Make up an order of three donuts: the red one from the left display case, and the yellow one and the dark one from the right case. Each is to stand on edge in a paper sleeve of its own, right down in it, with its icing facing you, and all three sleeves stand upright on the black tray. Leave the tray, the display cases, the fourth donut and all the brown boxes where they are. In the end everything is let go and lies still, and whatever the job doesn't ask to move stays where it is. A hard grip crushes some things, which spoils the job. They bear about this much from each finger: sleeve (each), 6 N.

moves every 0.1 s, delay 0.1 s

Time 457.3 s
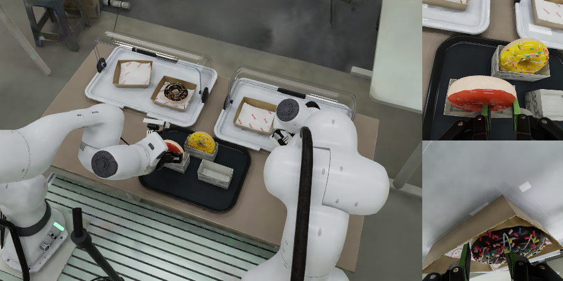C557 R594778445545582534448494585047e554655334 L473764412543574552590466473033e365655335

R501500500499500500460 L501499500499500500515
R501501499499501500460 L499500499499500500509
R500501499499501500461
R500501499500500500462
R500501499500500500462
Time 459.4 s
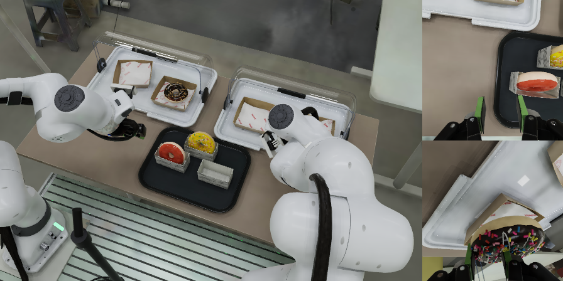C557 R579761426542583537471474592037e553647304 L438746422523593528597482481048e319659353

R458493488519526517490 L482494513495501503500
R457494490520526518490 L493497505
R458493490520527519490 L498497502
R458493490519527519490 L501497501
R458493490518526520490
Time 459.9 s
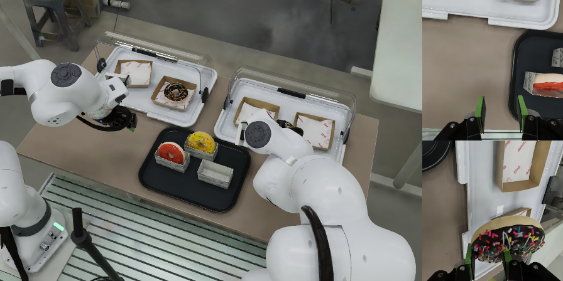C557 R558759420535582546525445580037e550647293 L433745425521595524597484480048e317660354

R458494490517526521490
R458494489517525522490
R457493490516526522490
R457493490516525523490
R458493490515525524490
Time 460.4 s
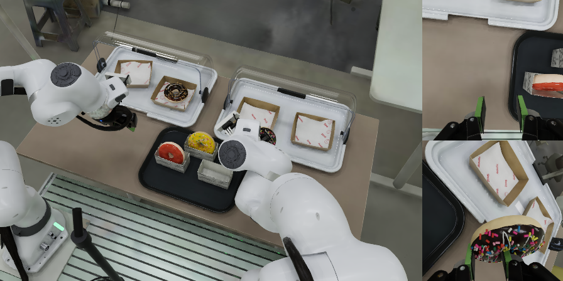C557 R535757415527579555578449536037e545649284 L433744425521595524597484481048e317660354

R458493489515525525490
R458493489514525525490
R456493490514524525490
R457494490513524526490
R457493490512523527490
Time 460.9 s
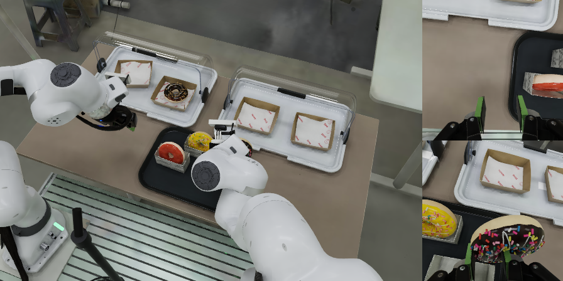C557 R510754408517574565598496478037e538652275 L433744425521595524597484481048e317660354

R463493492510520524490e489507486
R468494493509517521490
R478495496506512514490
R484495498504507509490 Le498500505
R493496500502503505490 Le498500505
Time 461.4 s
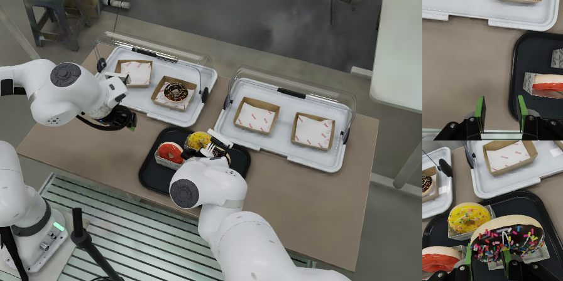C557 R497753405513571570585529455037e533654270 L433744426521595524597484481048e317660354

R497497501
R499497501
R498496501
R498496501
R498496501
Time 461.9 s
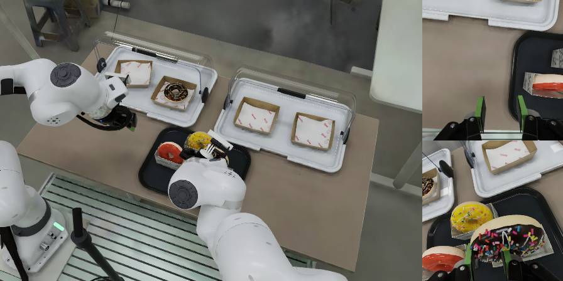C557 R496753405512570570583532454037e532655269 L433744425521595524597484481048e316660355

R499498501
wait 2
R501501500
R503504499499501500490
R505511499498501501490
R506516499
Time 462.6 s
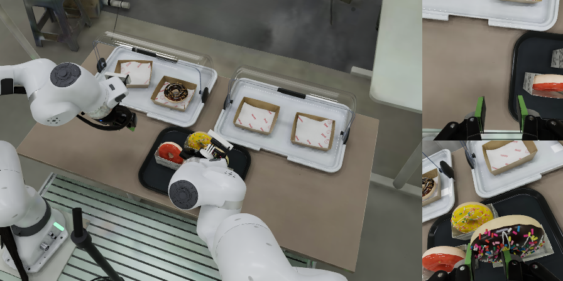C557 R496753405512571570583532454037e532655269 L433744425521595524597484481048e316660355

R504519499
R503517500499500500490
R501514500e491499509
R500507501
R499506501
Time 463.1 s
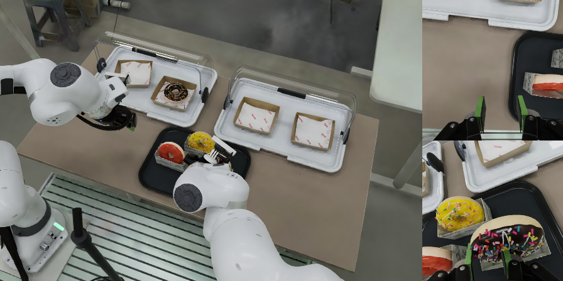C557 R498761404512572568582531453037e527655272 L433744425521595524597484481048e316660355

R499507500
R500509500
R500508501
R500505501
R500504500
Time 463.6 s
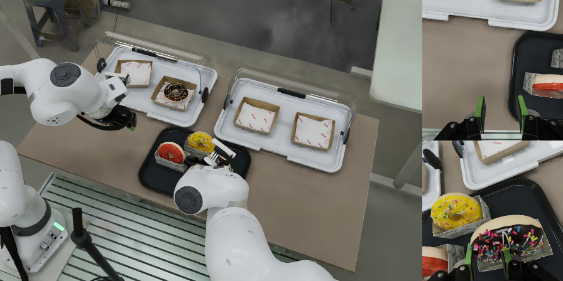C557 R498764404512572568582531453037e524655274 L433744425521595524597484481048e316660355

R499504500
R499504500500500501514
R500502501500500501511
R501500500500500500511
R500500499e506497503
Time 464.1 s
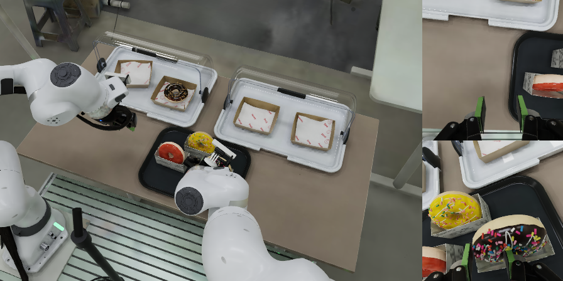C557 R498765404511572568582532453046e523656275 L433744425521595524597484481048e316660355

R500499499e507497503
hold
hold
hold
hold
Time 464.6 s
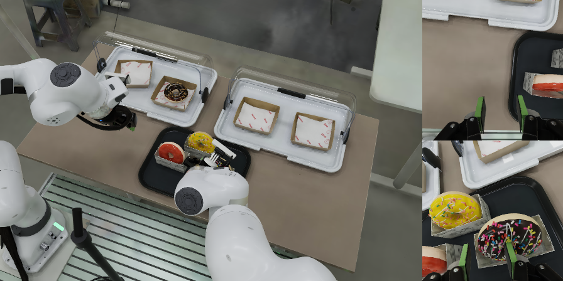C557 R498765404511572568582532453048e525655274 L433744425521595524597484481048e316660355

hold
R499499498
R499497496
R499491491
R499486486
R499475480498500500500
R501468476496500501500
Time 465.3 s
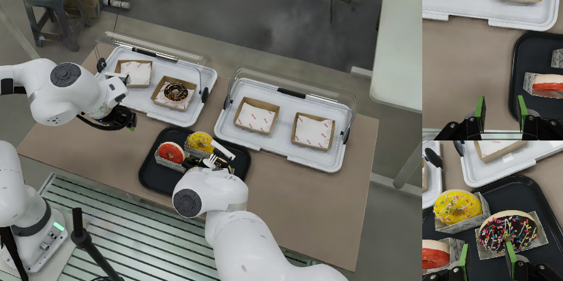C557 R497759399511573568582531453048e535655270 L433744425521595524597484481048e316660355

R504465477492500502500
R506466481490500502500
R506473489490500502500
R505480495492500502500
R503492498496500501500
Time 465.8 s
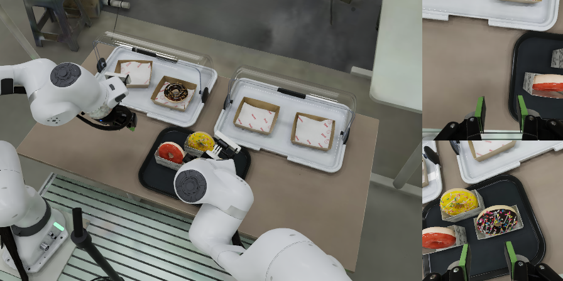C557 R499745391509582557581527448048e557656262 L433744425521595524597484481048e316660355

R501497499
hold
hold
hold
hold
hold
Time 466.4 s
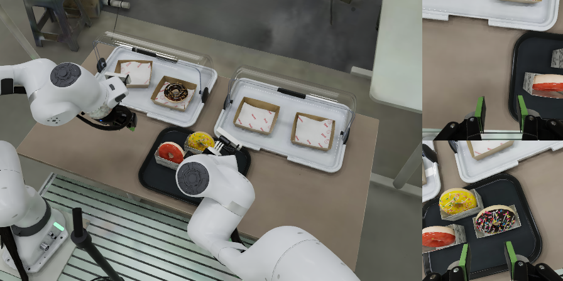C557 R499744391509583555581526448048e559656263 L433744425521595524597484481048e316660355

hold
hold
hold
hold
hold
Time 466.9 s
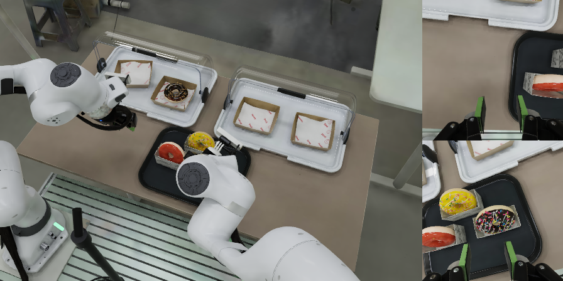C557 R499743391509583555581526448048e559656262 L433744425521595524597484481048e316660355

hold
hold
hold
hold
hold
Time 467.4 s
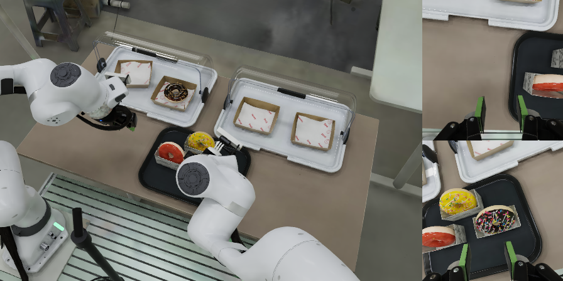C557 R499743391509583555581526448048e559656262 L433744425521595524597484481048e316660355

done
